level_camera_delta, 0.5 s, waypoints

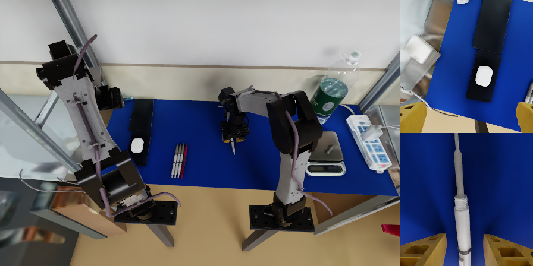R 128 812 494, 0 100 -1, 100 0 4, 30. L -300 550 453, -8 91 40, 98 0 21, 76. Camera 828, 0 84 54, 100 1 0

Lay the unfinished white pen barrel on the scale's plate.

R500503499500497500494 L500500500500500500501
